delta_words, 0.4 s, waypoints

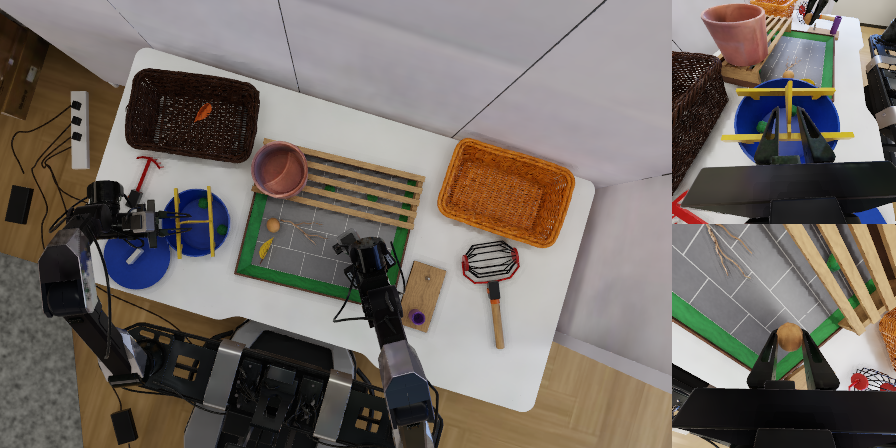R 71 1317 -23, -7 93 37, 83 -15 53, 31. L -344 1300 49, 94 33 6, 7 0 -100, 26. Camera 1415, 0 100 4, 100 0 0

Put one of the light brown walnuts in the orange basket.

R right 105 up 26 away 53 tipaway 13 cw 30 tipleft 2 close 31 L left 19 up 20 near 2 cw 1 open 5
